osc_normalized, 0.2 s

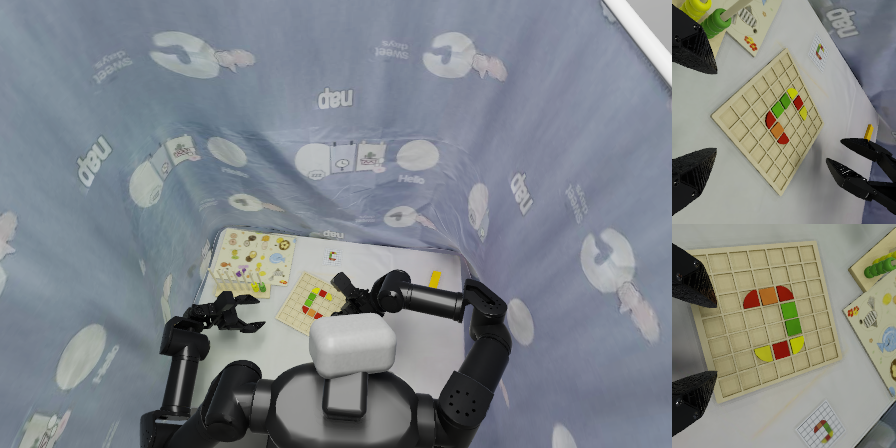R 388 25 84, 27 36 -89, 80 -60 0, 64. L 345 299 89, 35 -71 -62, -90 -43 -1, 74. Camera -95 15 1438, 52 3 -85, 8 -100 1

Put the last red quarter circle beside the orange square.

[-0.002, -0.043, 0.017, -0.003, 0.003, -0.019, -0.41, 0.004, -0.003, -0.002, 0.000, -0.005, 0.000, -0.60]
